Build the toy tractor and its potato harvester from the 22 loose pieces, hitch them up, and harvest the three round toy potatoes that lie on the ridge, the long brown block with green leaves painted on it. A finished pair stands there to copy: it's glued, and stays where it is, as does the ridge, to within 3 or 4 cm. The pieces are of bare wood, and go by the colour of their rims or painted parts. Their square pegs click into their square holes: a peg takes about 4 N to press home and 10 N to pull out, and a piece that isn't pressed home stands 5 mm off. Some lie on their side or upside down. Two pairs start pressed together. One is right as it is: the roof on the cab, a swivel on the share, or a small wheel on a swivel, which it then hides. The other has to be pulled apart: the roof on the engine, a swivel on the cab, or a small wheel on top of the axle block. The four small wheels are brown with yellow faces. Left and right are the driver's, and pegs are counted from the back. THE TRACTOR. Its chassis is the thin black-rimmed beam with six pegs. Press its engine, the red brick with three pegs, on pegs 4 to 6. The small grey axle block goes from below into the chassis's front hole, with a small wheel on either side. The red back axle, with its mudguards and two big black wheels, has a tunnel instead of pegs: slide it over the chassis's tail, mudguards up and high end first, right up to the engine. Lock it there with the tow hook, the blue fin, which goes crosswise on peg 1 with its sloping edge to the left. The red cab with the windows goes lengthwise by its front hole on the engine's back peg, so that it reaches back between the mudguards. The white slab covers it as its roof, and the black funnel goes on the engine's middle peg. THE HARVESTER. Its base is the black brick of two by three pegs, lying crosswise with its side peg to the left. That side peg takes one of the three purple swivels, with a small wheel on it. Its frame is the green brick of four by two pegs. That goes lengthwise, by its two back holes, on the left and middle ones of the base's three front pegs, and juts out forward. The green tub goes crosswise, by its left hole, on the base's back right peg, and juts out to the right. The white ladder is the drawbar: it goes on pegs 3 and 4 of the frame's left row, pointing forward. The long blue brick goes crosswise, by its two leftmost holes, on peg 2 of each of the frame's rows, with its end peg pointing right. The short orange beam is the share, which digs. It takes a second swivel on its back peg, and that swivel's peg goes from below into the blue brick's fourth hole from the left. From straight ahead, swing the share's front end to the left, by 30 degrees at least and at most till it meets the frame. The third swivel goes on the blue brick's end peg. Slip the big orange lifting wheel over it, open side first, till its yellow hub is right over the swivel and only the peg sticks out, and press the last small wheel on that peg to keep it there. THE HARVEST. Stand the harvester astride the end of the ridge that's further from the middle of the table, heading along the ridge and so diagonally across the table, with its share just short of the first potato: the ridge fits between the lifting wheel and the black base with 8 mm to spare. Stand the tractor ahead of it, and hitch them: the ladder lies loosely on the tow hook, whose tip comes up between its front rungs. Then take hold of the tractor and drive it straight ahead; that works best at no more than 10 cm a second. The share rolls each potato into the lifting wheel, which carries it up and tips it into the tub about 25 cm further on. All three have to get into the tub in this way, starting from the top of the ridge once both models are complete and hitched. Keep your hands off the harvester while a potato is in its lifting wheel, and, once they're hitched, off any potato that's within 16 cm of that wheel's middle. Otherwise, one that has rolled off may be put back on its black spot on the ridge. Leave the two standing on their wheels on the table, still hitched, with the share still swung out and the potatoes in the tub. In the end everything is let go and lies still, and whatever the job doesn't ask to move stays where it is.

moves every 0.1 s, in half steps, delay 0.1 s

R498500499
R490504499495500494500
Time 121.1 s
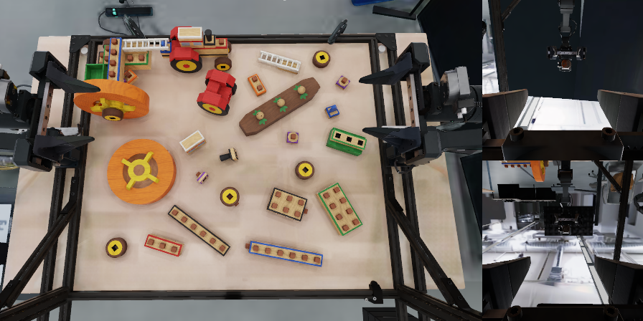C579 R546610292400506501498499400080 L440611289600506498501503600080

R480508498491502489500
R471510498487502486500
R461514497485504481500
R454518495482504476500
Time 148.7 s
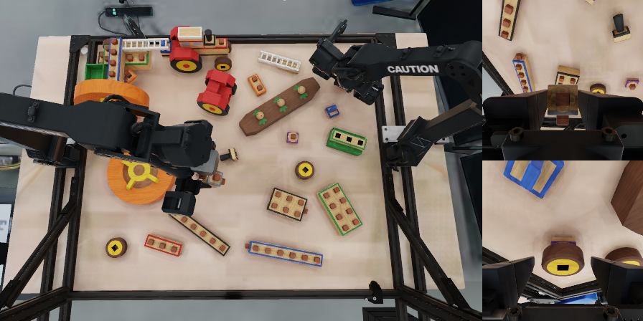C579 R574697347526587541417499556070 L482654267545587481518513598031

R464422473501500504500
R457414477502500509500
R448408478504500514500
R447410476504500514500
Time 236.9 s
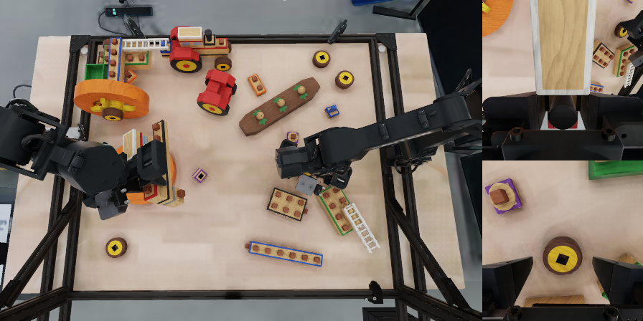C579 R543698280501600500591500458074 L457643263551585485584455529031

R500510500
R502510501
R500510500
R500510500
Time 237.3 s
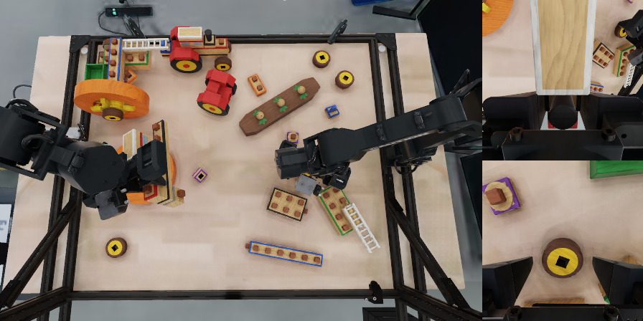C579 R543700280501600500591500458074 L457643263551585485584455529031

R500510500
R502508501
R502504501500500500460
R499502502500500500460
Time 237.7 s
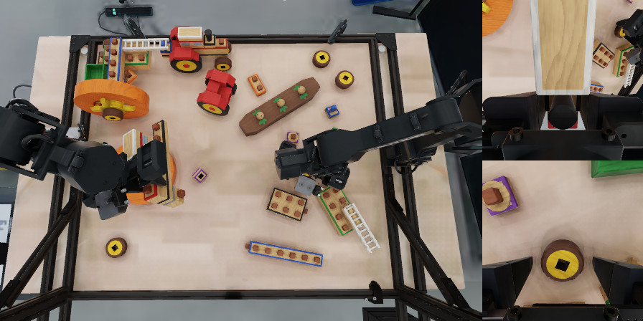C579 R543701280501600500591500458069 L457643263551585485584455529031

R500500500500500500460
R500500500500500500460
R500500500500500500460
R500500500500500500460
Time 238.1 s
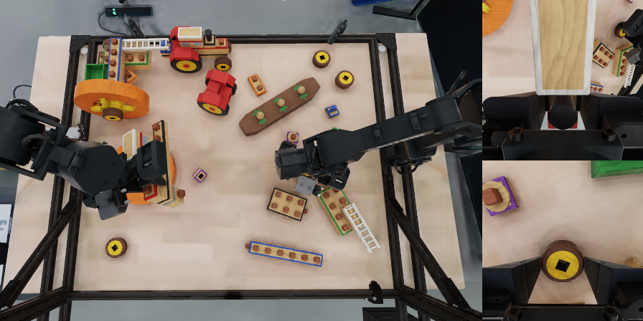C579 R543701280501600500591500458052 L457643263551585485584455529031

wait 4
R490470497499502504490
R479440494498504506490
R449428489495512517490
R424432482491520524490
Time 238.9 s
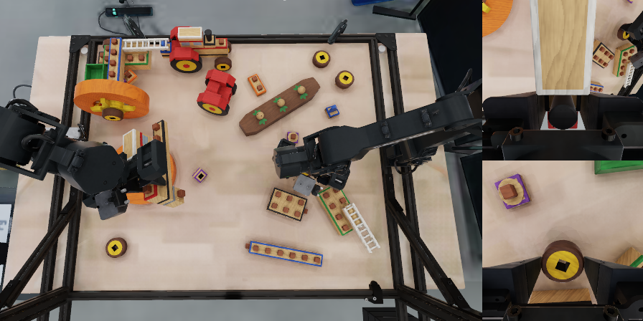C579 R540694279497600499590503456052 L457643263551585485584455529031

R413432479487524530490
R414432479485522529490
R418430480485520529490
R418426480483522528490
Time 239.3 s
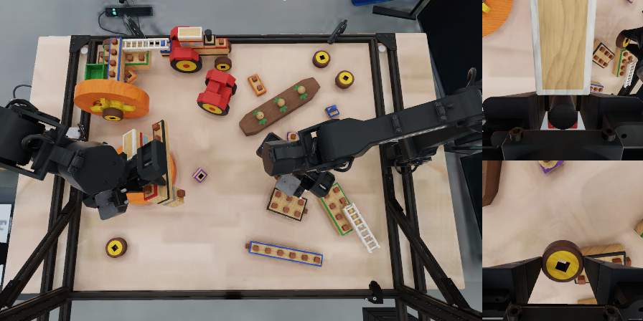C579 R523681275477597493581515443052 L457643263551585485584455529031

R425424480482522526490
R427420481481520528490
R436422483482518526490
R444426486483516524490
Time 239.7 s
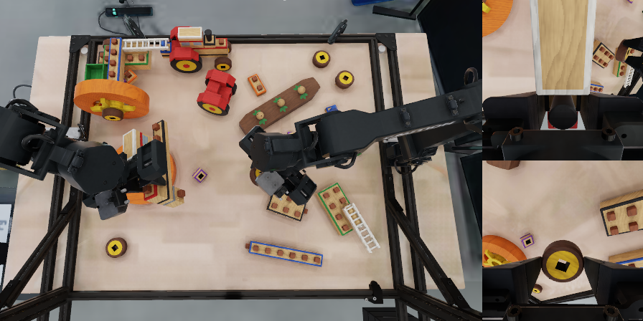C579 R508666271457589487568522430052 L457643263551585485584455529031

R469456493490508512490
R488486499
hold
hold
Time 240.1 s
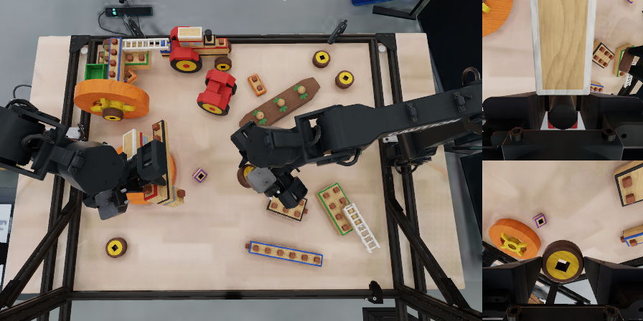C579 R502658270450585484562522425052 L457643263551585485584455529031

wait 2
R494500498499502504490
R479494494493506508490
R460488488487510515490
R440482484481514522490
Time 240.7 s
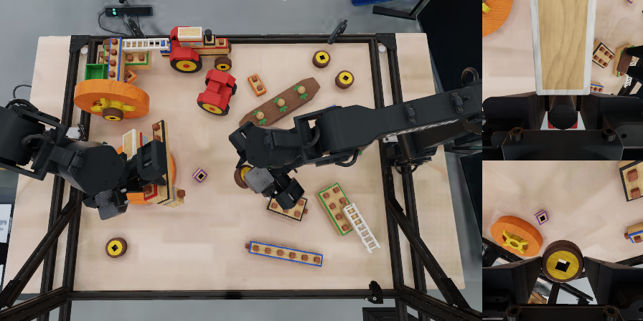C579 R499658269446583483560523423052 L457643263551585485584455529031

R428474481475516528490
R425470478470516531490
R427464479468514532490
R433462480468512530490
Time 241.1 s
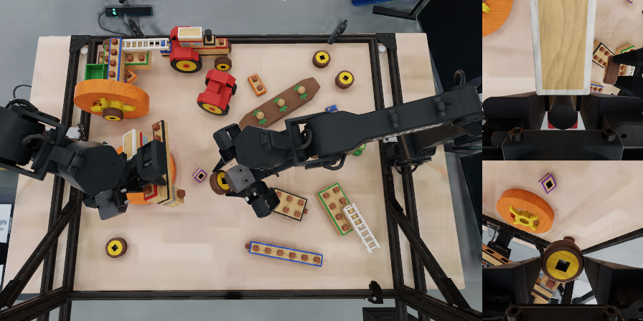C579 R483652265427564476545518412052 L457643263551585485584455529031

R442462483471510527490
R454466486474508524490
R467474490480506517490
R481484492486504511490
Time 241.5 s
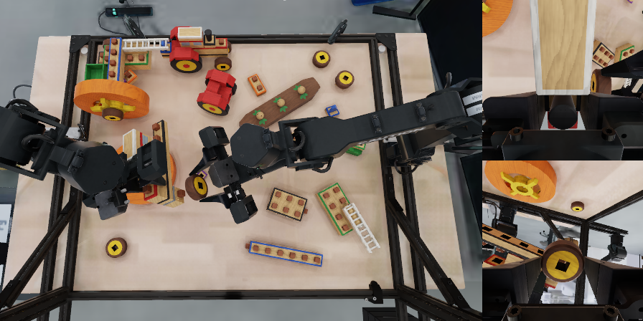C579 R474646262417548471538509408052 L457643263551585485584455529031

R492492498494502505490
hold
hold
hold
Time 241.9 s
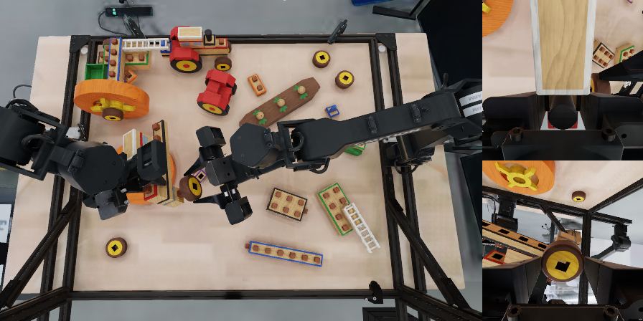C579 R472645261415544471536507407052 L457643263551585485584455529031

hold
R498504499
R495506494
R495506496
R495506496
R495504496499500498490
R492502498
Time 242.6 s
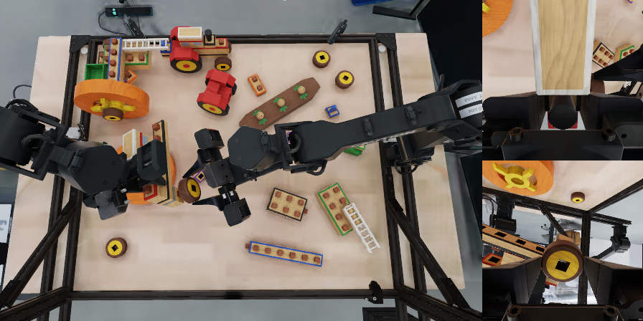C579 R471646261416544470536506407052 L457643263551585485584455529031

R492502498
R494502498
R494504498
R495502496
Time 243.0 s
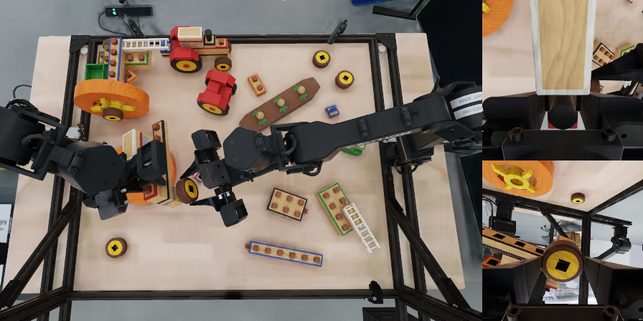C579 R470647260416545470536506407052 L457643263551585485584455529031

R498504499
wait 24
R497504497 L502498501
R492506498 L504498501
R493502496 L502496499
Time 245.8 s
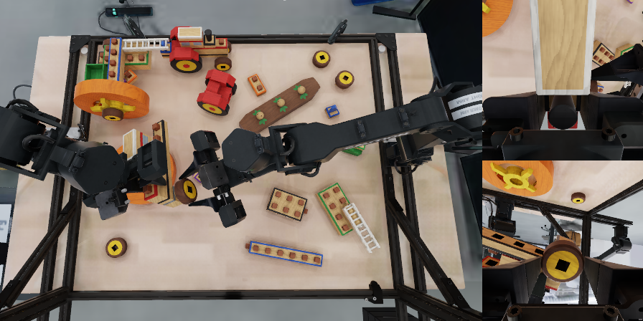C579 R469647260416545470536506407052 L457643263551585485584455529031

R494506498 L502496501501500498490
R492504498 L504496501
R492506498 L504496501499500496490
R496504499 L504492501
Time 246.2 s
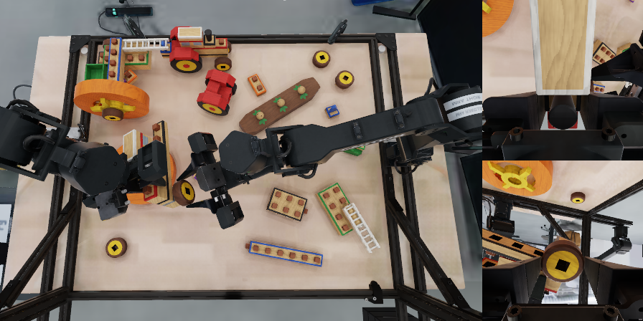C579 R468648259416545470536506407052 L457643262550585485585455529031

L502496501
L502494501
L502494501
L502496501
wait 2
R501504498
hold
R499500502 L499500502499500502490
R501496502 L496504499
R503492503 L494504498501500502490
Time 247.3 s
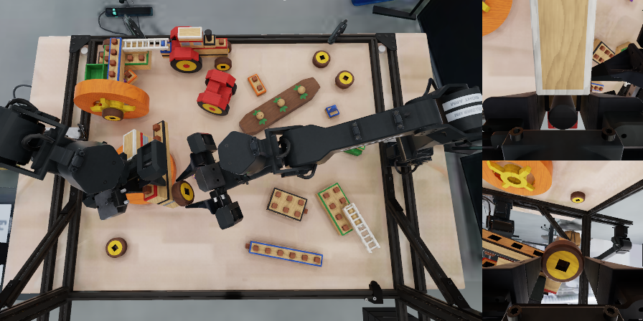C579 R468648259416545470536506407052 L457643262551585484584455529031

R504494501 L494506498
R502496501 L496502499
L496506499
L496506499
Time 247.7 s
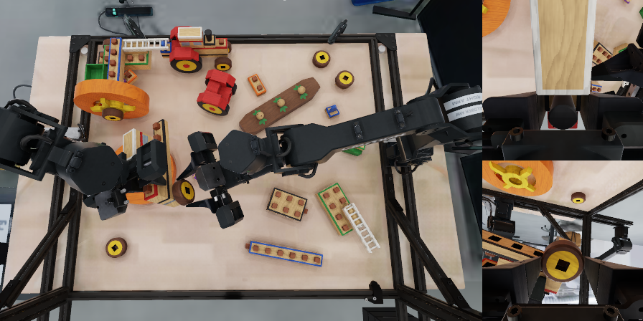C579 R468648260416545470536506407052 L457643263552584486584453529031

L496506499
L496504499
L496504499
L498502499
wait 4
R500498500501500502521
R500498500501500502521
R500500500500500500518
hold
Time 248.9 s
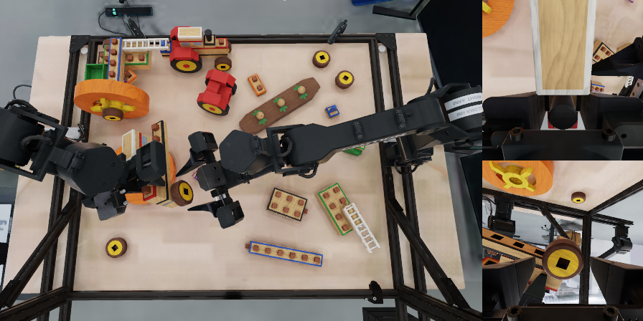C579 R468647260416545470536506407069 L456643262551585485584455529031

hold
hold
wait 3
R509494505
R518488509
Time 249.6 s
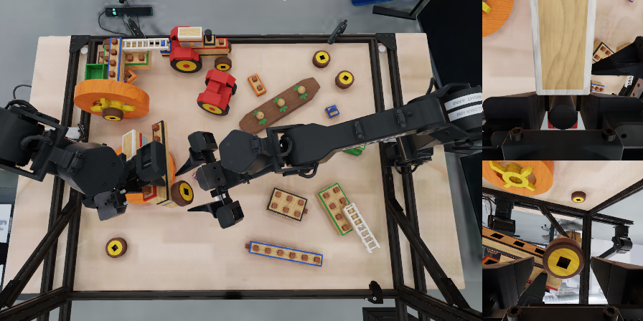C579 R468647260416545470536506407071 L457643262551585485584455529031

R524488511
R524488509
R524486509
R538464526
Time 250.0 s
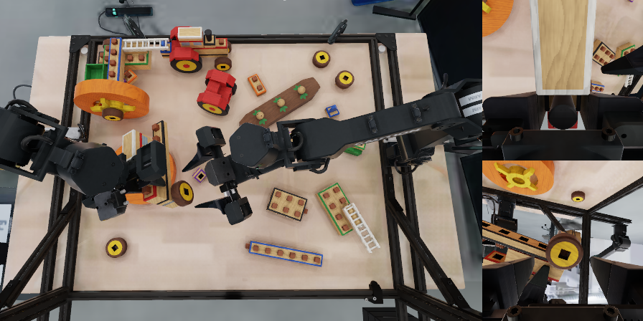C579 R473644262416545470536506407071 L457643262551585485584455529031

R551442540
R559432547502500499500
R562434545
R569436541
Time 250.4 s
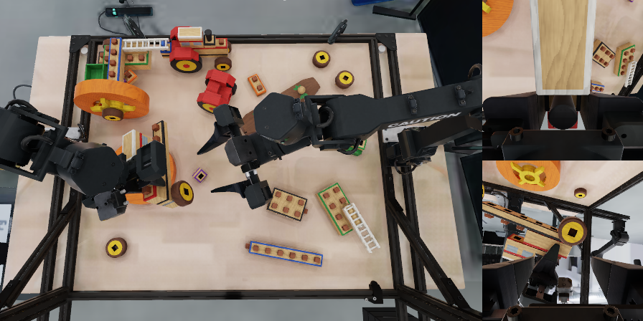C579 R483633269416545471536506407071 L457643262551585485584455529031

R572440540
R568450532
R563456527
R536476513
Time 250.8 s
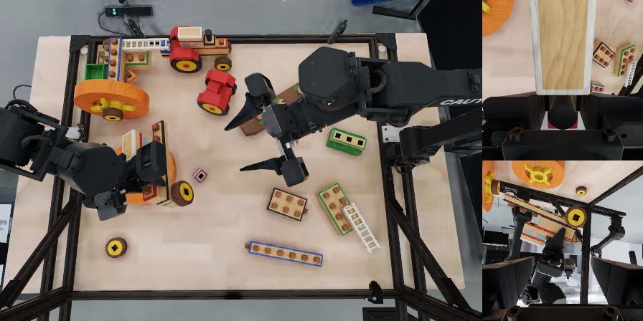C579 R496621277416545471536506407071 L457643262551585485584455529031

R512492503
hold
hold
hold
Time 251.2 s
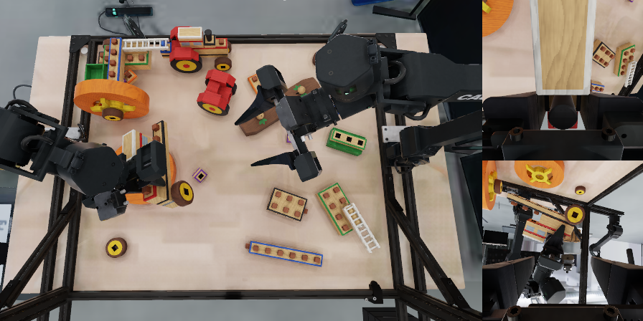C579 R499619278416545470536506407071 L457643262551585485584455529031

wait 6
R517492505
R563472520
R619450529
R659446528
R670458517
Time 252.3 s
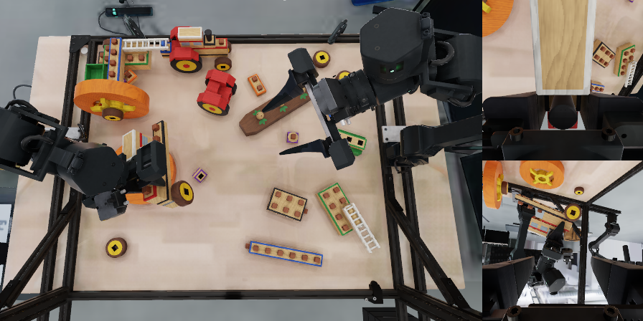C579 R515612282415545471536506407071 L457643262551585485584455529031

R651476505
R599490496
R543498496
R511500499
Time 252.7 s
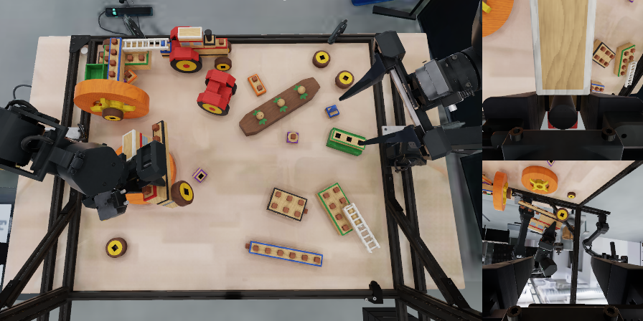C579 R540606283415544471536507407071 L457643262551585485584455529031

hold
hold
hold
hold
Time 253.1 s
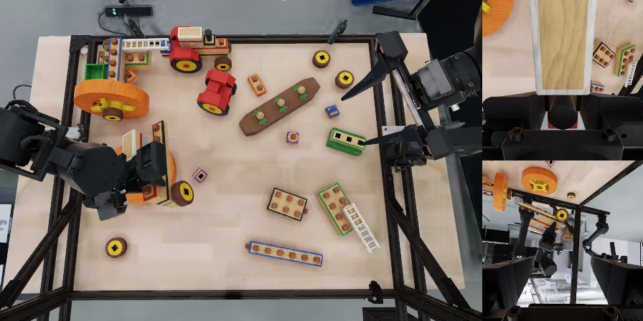C579 R540606283415544470536506407071 L457643262551585485584455529031

hold
L501500502498496501490
L504502507493488502490
L505500510489482501490
L506502514487476502490
L509502517482472503490
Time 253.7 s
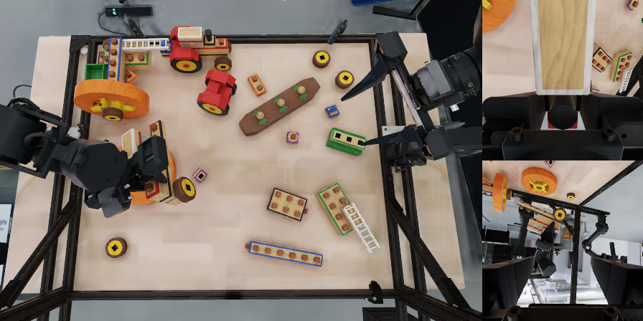C579 R540607283415544470536506407071 L458643264551585486582457538031

L511502520480466503490
L511502520478462504490
L512502524476458503490
L512502529474454503490
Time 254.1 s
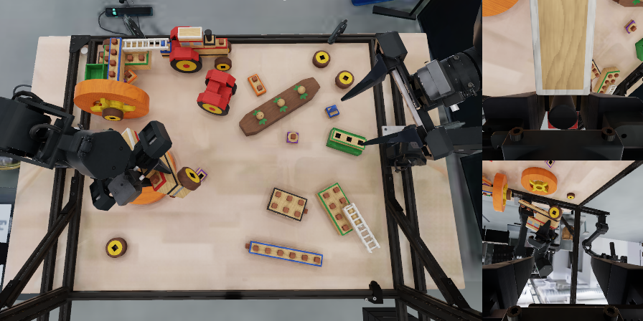C579 R540607283415544470536506407071 L460643268553584488570465562031

L514504529472452504490
L514502531468450503490
L513502533468448503490
L513504535466446503490
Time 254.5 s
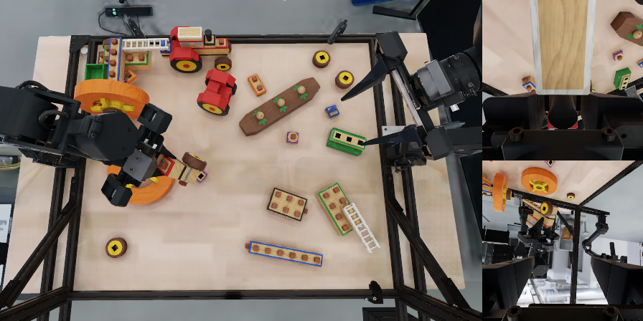C579 R540607283415544470536506407071 L463644274555583491544480588031

L513502535466444503490
L512504537465444500490
L512502539465442500490
L512504539463444499490
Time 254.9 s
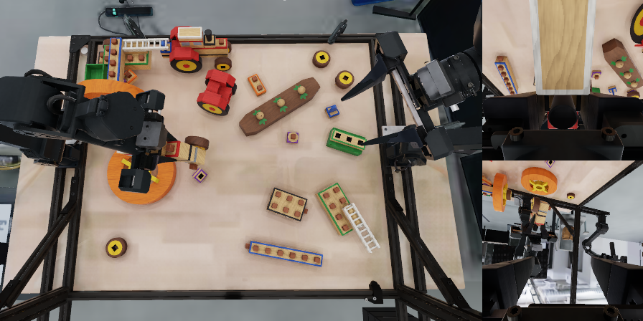C579 R540607283415544470536506407071 L465644281557582495507502600031

L510502538463444499490
L510502538463446498490
L508502538465446498490
L508504538465446498490
